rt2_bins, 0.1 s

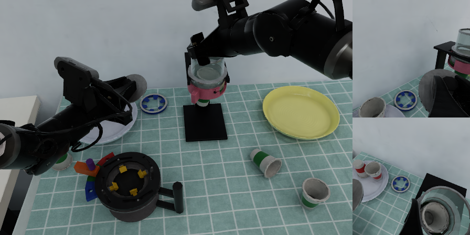R 521 6 252, 69 41 -59, 51 -86 0, 69. L 470 171 197, 80 -59 -9, -59 -81 2, 19. Camera 17 49 586, 68 4 -73, 1 -100 -4

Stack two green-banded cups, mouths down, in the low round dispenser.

0 121 122 127 131 132 129 77 134 115 146 118 140 141 241
